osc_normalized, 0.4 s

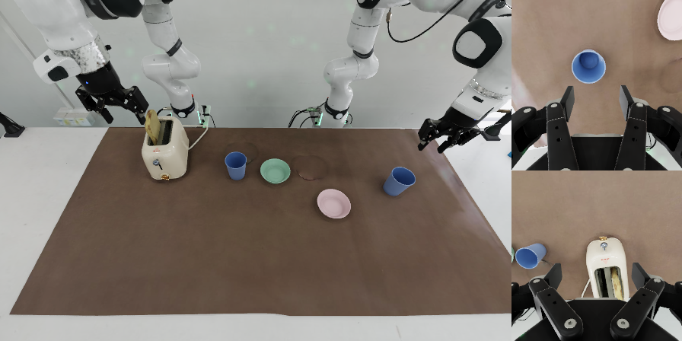R 523 -375 360, -2 3 -100, -8 -100 -3, 88. L 533 497 266, 1 -5 -100, -16 -99 5, 56. Camera 993 -39 788, -59 1 -81, 1 100 1

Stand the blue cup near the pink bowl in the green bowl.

[0.000, 0.000, 0.000, 0.000, 0.000, 0.000, -1.00, 0.005, 0.114, -0.276, -0.015, 0.029, -0.150, -0.05]
